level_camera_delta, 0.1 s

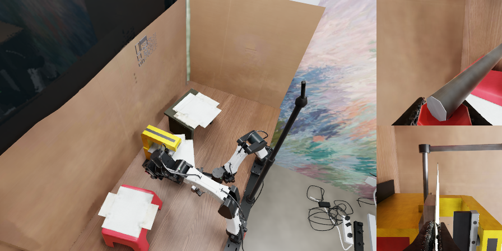R -12 1186 586, -97 0 24, 0 -100 0, 2. L -197 1032 535, -68 64 35, 58 77 -28, 29. Camera 1367, 0 79 61, 100 0 0

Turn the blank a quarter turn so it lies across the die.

R528499503501469500498 L500500500500500500499
